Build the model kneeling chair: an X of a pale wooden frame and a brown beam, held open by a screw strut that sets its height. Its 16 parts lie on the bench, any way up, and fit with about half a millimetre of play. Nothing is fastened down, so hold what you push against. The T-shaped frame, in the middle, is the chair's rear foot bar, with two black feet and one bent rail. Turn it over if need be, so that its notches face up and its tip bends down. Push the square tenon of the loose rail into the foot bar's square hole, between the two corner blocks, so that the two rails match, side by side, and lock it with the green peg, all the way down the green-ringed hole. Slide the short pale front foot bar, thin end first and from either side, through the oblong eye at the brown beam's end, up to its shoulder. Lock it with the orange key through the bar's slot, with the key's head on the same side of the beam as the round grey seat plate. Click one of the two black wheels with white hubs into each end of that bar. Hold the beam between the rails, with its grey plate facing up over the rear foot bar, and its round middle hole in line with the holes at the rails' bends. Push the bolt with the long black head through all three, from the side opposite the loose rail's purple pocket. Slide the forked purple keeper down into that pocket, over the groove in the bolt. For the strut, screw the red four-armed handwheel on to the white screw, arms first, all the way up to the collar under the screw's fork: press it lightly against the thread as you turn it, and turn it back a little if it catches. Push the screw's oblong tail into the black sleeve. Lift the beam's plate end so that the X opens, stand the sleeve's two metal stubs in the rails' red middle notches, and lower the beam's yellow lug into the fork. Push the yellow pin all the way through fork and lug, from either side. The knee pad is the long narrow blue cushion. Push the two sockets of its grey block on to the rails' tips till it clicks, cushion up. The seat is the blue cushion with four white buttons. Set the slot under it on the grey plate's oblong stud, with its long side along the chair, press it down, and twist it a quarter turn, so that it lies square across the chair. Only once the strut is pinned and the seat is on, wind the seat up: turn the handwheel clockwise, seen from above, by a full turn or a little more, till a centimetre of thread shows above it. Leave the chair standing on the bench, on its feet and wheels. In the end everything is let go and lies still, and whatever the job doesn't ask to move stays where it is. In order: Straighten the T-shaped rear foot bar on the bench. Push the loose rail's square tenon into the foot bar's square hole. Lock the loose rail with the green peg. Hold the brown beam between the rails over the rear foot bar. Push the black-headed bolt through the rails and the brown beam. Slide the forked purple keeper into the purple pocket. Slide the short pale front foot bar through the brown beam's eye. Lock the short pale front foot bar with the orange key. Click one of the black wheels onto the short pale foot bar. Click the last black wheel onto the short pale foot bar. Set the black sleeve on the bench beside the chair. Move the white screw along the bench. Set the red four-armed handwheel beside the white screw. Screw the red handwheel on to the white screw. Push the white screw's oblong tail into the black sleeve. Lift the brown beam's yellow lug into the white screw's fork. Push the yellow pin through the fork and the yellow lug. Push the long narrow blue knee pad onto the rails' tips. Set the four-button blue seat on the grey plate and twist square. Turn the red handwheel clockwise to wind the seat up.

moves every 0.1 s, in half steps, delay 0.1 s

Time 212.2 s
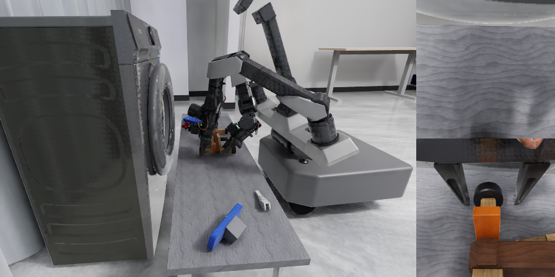C523 R514611488429570502494491599019 L490613488474596508496491600050

L497500494
L496500495
L497500498
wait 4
R501508503504500500490 L504486498
R501512503509500500490 L506474497
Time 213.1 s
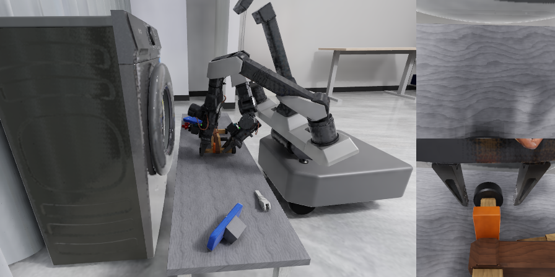C523 R514611488429570503494491599019 L490612488474596507495491599051

R501514503511500501490 L506466497
R502510501507500499490 L505478498
R502506501 L506484501
L508486502
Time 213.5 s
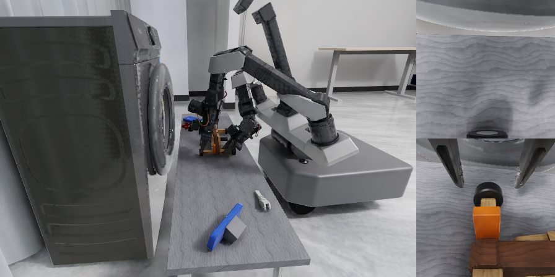C523 R514613488429570506494486599019 L490607487473596508495491599051

L509484500
L506484501
L506484501
L506484501
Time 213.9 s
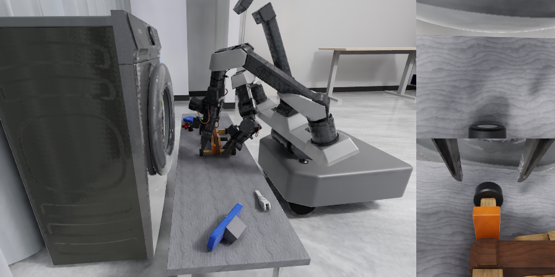C523 R514613488429570506494486599019 L491604487474596507495491599051

L504488500
L504494500
L504498500
L503500502
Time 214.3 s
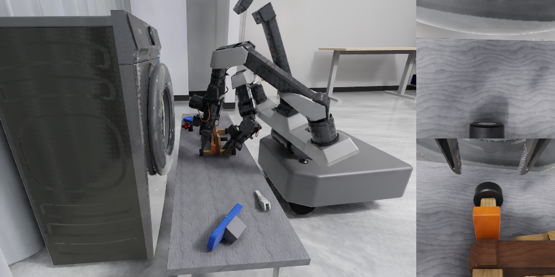C523 R514613488429570506495486599019 L491603487474596508495491599051

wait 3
R500500500500500500520
R500500500500500500520
R500500500500500500515
hold
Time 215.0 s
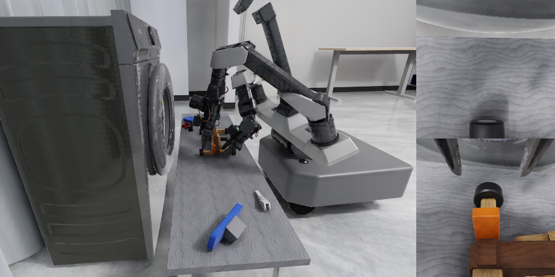C523 R514613488429570506495486599037 L492603487474596507495491599051

hold
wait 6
R500470500
R500440500
R506414515
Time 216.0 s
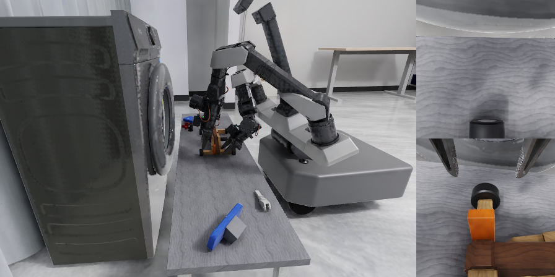C523 R514611489429570507495485599037 L492603487474596507495491599051

R515406529
R522412563498500499500
R521416585496502500500
R503430605491514495500
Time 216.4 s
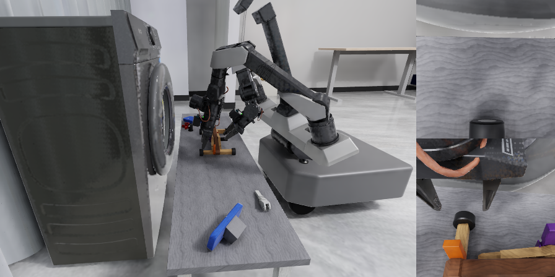C523 R518594501430571507496486599037 L492603487474596507495491599051

R487444612488526489500
R457470609483544481500
R437492602476556477500
R426506589473562478500
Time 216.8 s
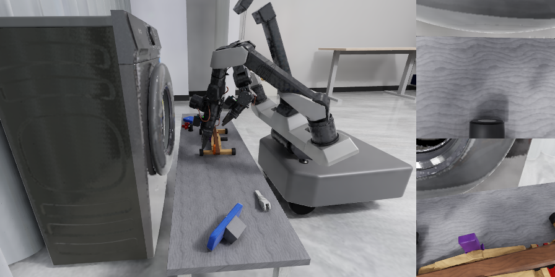C523 R512589521443581515524499597037 L492603487474596507495491599051

R427510580474566481500
R433510574475566483500
R438508577475566483500
R443500576476568486500
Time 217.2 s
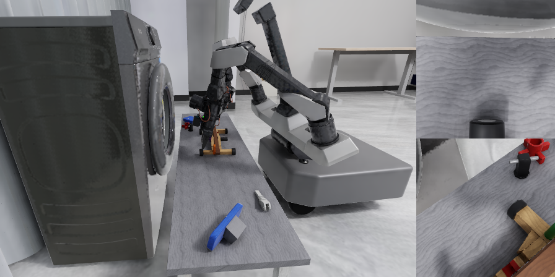C523 R500592536464591520566510574037 L492603487474596507495491599051

R447496578477568487500
R450492575476568489500
R454488577477568492500
R461482577479568493500
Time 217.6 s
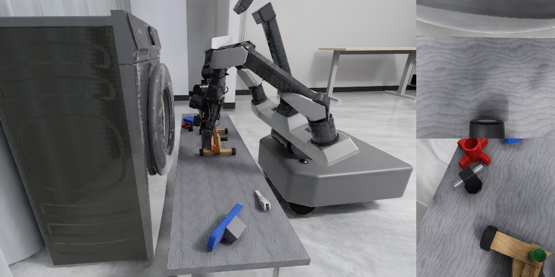C523 R491592550483597516594511532037 L492603487474596507495491599051

R467476575479570493500
R465474574478568494500
R460474571479568497500
R446494566480566498500
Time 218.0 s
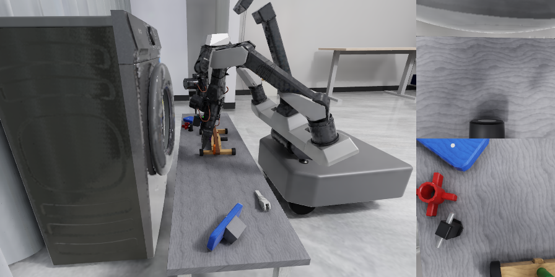C523 R485588564494600506598507480037 L492603487474596507495491599051

R436512560481560496500
R440550537490534497500
R449580517499510497500
R478562499
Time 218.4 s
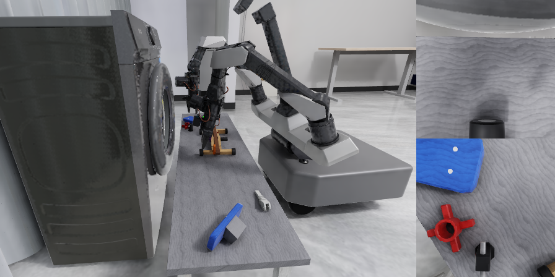C523 R473594572496600498589503454037 L492603487474596507495491599051

R496530500
R500504500
hold
hold
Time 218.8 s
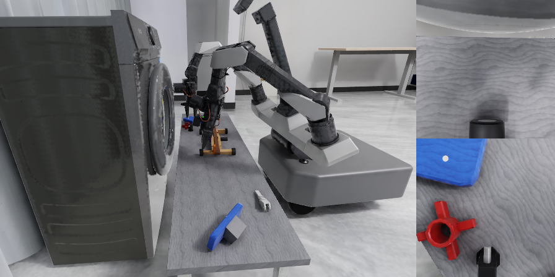C523 R473598572497600499589502454037 L492603487474596507495491599051

R499526497
R499546497497502501500
R503554499
R506550501
R503538499499502497500
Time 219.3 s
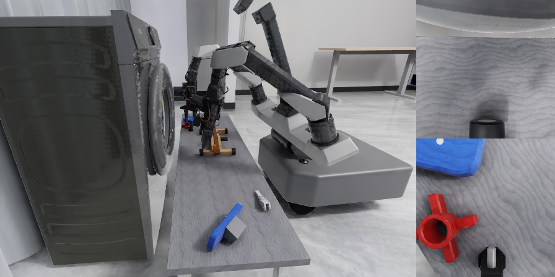C523 R471605571496600497589503454037 L492603487474596507495491599051

R501532498
R500526500
R498518499
R498514499
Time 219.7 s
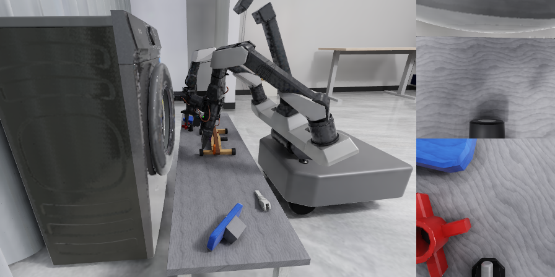C523 R472610571497600497589501454037 L492603487474596507495491599051

R498514499
R500518500
R500518500
R500514500
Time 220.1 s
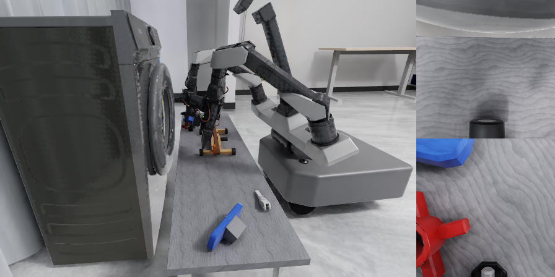C523 R471612571497600497588501453037 L492603487474596507495491599051

R500508500
hold
hold
hold
R498502499500502500462
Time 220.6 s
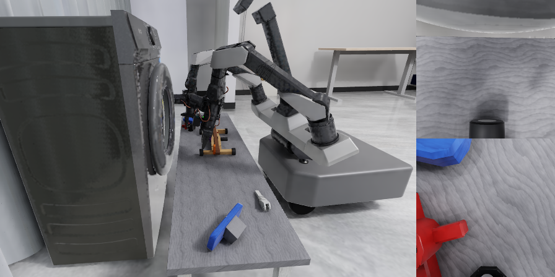C523 R471614571497600497588501453037 L492603487474596507495491599051

R500502500500502500462
R500500500500500500478
R500500500500500500483
R500500500500500500483
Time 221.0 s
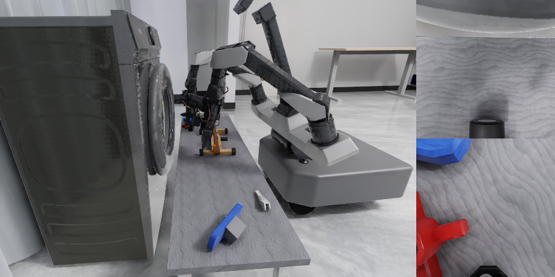C523 R471614571497600497588501453018 L492603487474596507495491599051

R500500500500500500483
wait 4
R505470496500494500490
R508440493501488498490
R514434476502462501490
R519446458501438503490
R531468449500430500490
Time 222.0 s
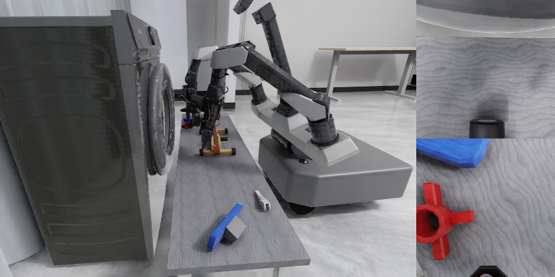C523 R473604567497600497597503477018 L492603487474596507495491599051

R537482452501428498490
R538488453501426498490
R538488453501426498490
R539486455500426500490
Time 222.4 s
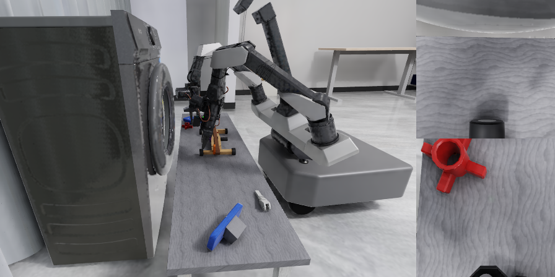C523 R480602558499600497595502531018 L492603487474596507495491599051

R539486455500428500490
R539486460500428500490
R539486460498426499490
R540484463498426499490
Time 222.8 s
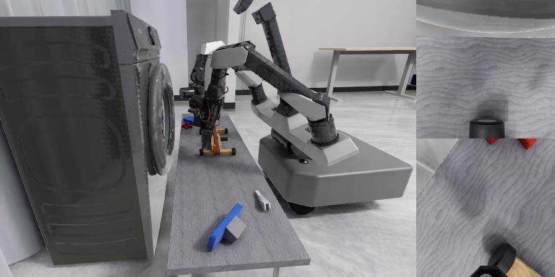C523 R487600550500600497565502576018 L492603487474596507495491599051

R541484464500428500490
R543484465500428500490
R544484467500426500490
R543482469500426500490
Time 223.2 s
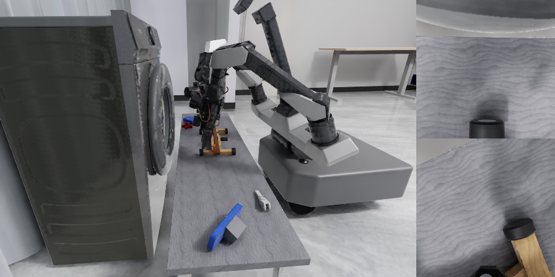C523 R494598544501600497523502597018 L492603487474596507495491599051

R543482469498426499490
R544482472498426499490
R544482475500428500490
R543482476500428500490
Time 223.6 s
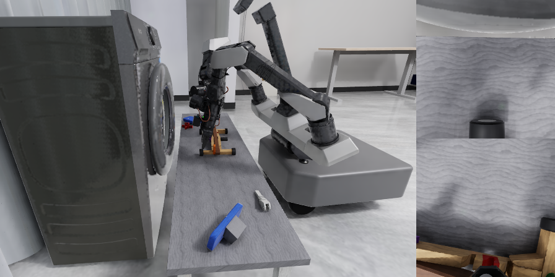C523 R503594538502600498462502593018 L492603487474596507495491599051

R543482476497426501490
R543482481497426501490
R543480481499426502490
R540480481499428502490
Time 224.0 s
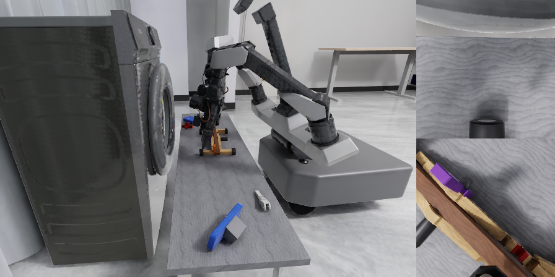C523 R511591534502600498419502559018 L492603487474596507495491599051

R542480482500426500490
R543482485502426501490
R544484483499428502490
R546488480499426502490
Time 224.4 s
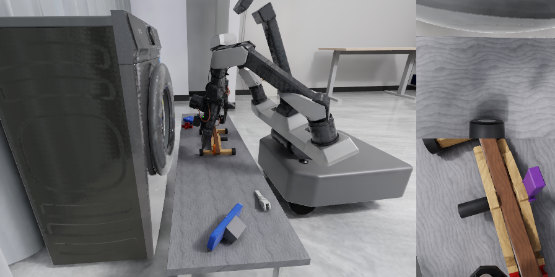C523 R518588530501600499400501508018 L492603487474596507495491599051

R545490477501426503490
R549500461499426502490
R554508450500426500490
R555534428502448501490
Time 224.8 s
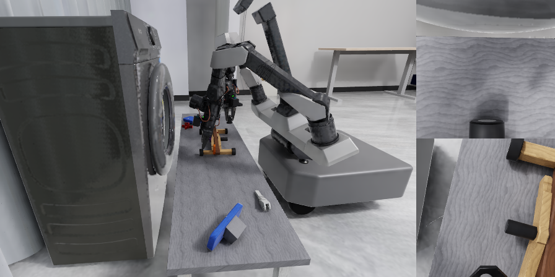C523 R527588523500600499410500455018 L492603487474596507495491599051

R553556410502468501490
R559580412503482499490
R563592421503494499490
R545590452
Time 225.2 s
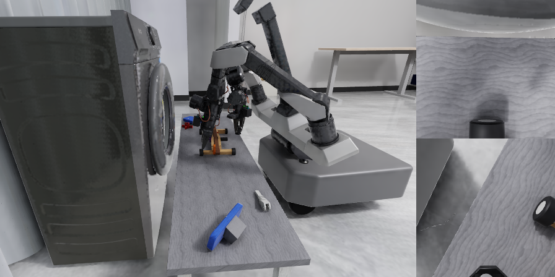C523 R537600506499600499417499444018 L492603487474596507495491599051

R525586480
R508562498
R502544501
R500520500
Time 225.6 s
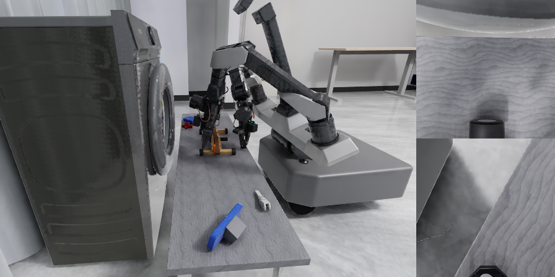C523 R541612504500600500417500444018 L492603487474596507495491599051

R500506500
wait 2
R498498496
R498498496
hold
R499500497500498500519
R499500497500498500519
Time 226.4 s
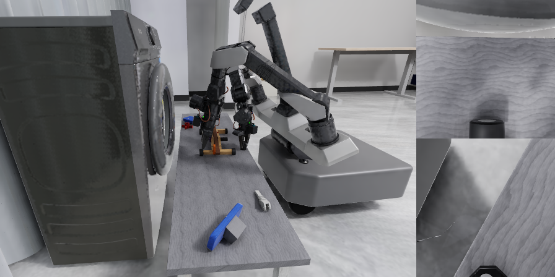C523 R540614503499600500418499443021 L492603487474596507495491599051

R500500500500500500514
hold
hold
hold
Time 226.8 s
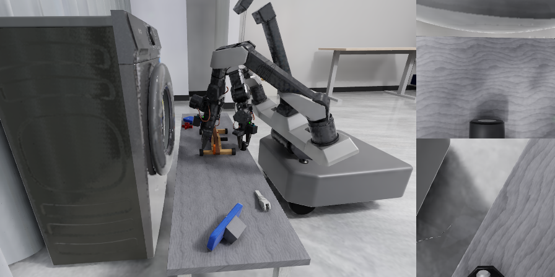C523 R540613503499600499418499443035 L492603487474596507495491599051

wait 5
R500468500 L500506447492516498486
R498436499 L497512395484532496486
R498416495497502501500 L498514361479532493492
R499412490 L504510362481534494500
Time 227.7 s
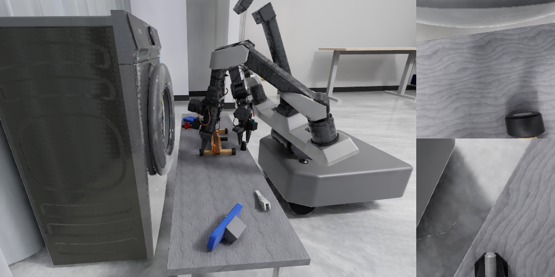C523 R540605504500600501417501444035 L492605471478598503516501599037

R498444492 L518506367483536493500
R498476492 L525502367484534491500
R501496498 L533498369485536489500
L538494372487536490500
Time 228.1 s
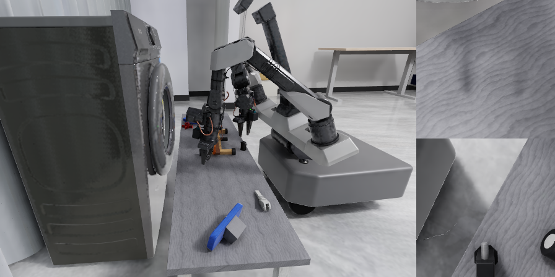C523 R540598503499600499417499444035 L496606449484599498543509590037

L550490375487536490500
L557488378488538489500
L569484387491540488500
L574480390493540489500
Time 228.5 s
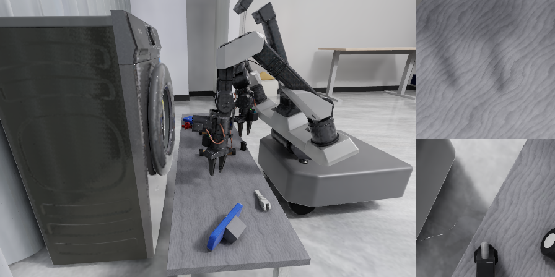C523 R540598503499600499417499444035 L508605423492599493574511567037

L583476398494540490500
L589472403494542490500
L598468416494544490500
L604466426496544491500
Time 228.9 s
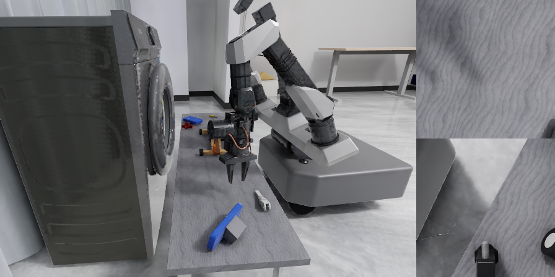C523 R540598503499600499417499444035 L526600404497600492593505535037

L596484444498538492500
L584504458498530495500
L548508481499516497500
L524504495
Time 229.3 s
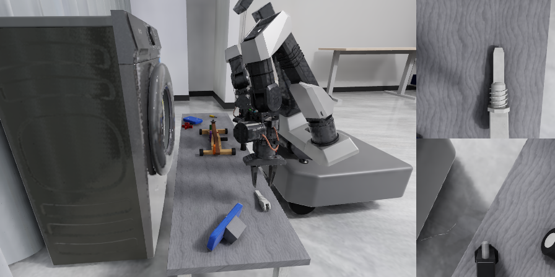C523 R540598503499600499417499444035 L540598396499600491599502512037

hold
hold
hold
L499526497
L499548497
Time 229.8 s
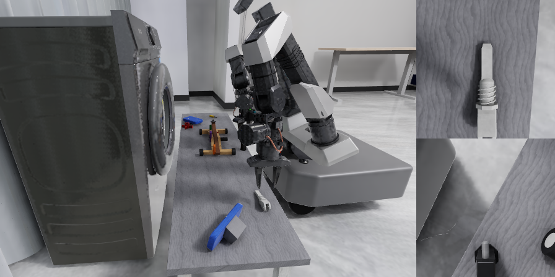C523 R540598503499600499417499444035 L540599395498599490599503512037

L505554503
L507544504501498498500
L505534503
L505530503
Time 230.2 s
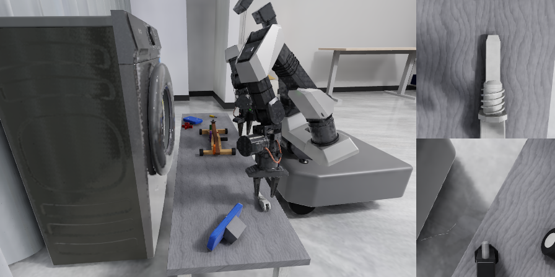C523 R540598503499600499417499444035 L541607395498599490599504513037

L503524502
L503516499
L501514498
L499514497
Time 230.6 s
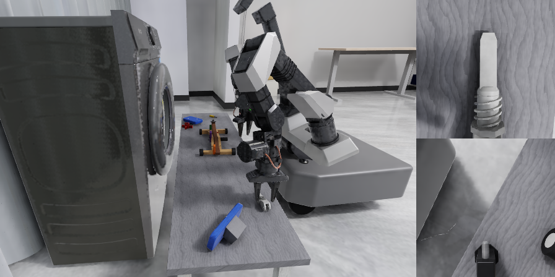C523 R540598503499600499417499444035 L541612395498600490599503513037

L499516497
L498518496
L497512498
L500506500
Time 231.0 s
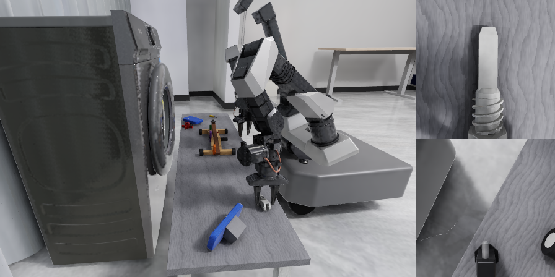C523 R540598503499600499417499444035 L541614395499600491599502513037

hold
hold
hold
hold
L498502499500500500463
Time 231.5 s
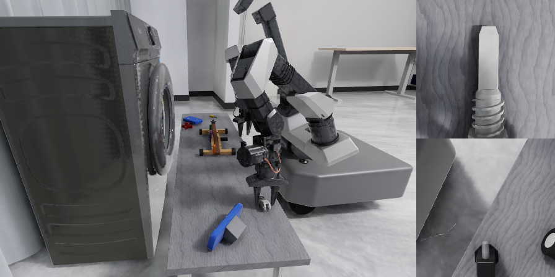C523 R540598503499600499417499444035 L541615395499600491599503513037

L500502500500500500463
L498500499499500502479
L498500499500500500482
L498500499500500500482
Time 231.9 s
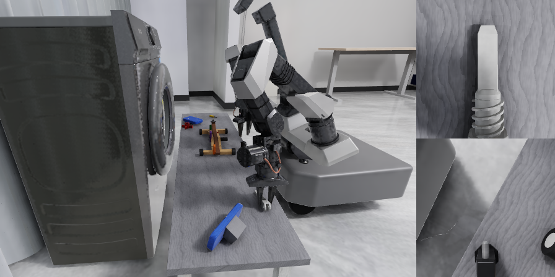C523 R540598503499600499417499444035 L541615395498600490599503513019

L500500500500500500482
hold
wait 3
L500472504502496501490
L500442509502492501490
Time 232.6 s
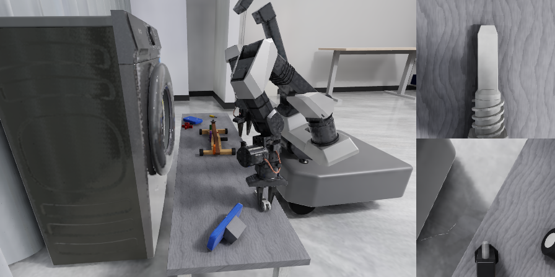C523 R540598503499600499417499444035 L541614395499600491599502513019

L483444530502464504490
L473464551505438507490
L474490570509436505490
L479502573508434502490
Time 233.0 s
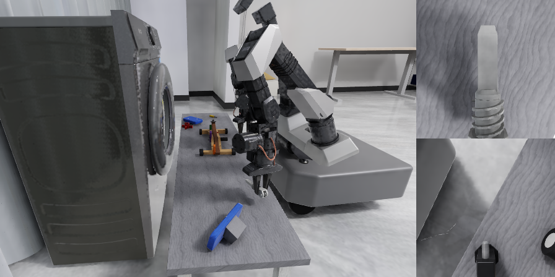C523 R540598503499600499417499444035 L537607404498600494585505552019

L484504576507434499490
L488504578507434499490
L491502577507434499490
L493500577507434499490
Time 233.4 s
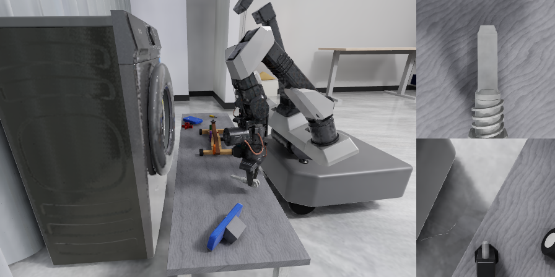C523 R540598503499600499417499444035 L534608418500600498545502589019

L496498576506434497490
L501496576506434497490
L502494574505434496490
L503494575505434496490
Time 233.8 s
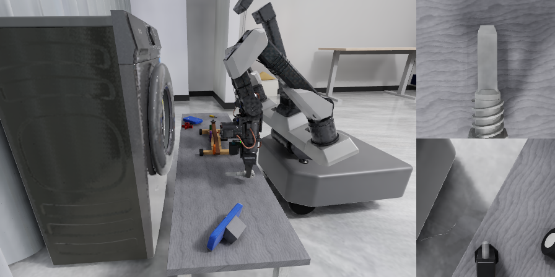C523 R540598503499600499417499444035 L534608431502600502499498600019

L508492576505434496490
L511492573503434495490
L514490572503436495490
L520488571504436493490
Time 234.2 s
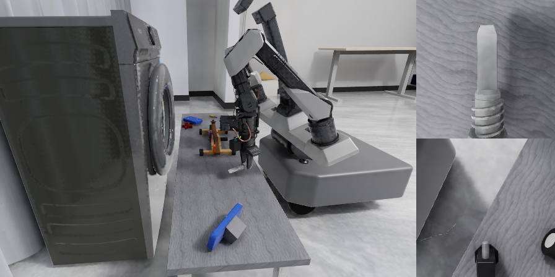C523 R540598503499600499417499444035 L535607446503600506447496585019

L523490568504434493490
L524490567502434492490
L521518549501456494490
L513546530501480498490
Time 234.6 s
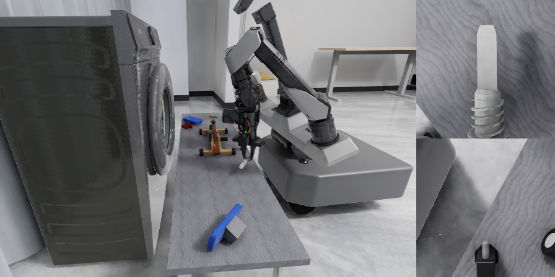C523 R540598503499600499417499444035 L538606461503599510412498547019

L511552509499492497490
L510540499
L504518498
L501506498
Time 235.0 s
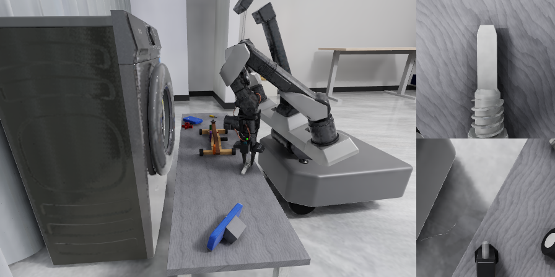C523 R540598503499600499417499444035 L540614462504599510410499544019

hold
hold
L498500499500498500520
L498500499500498500520
L499500497500500500515
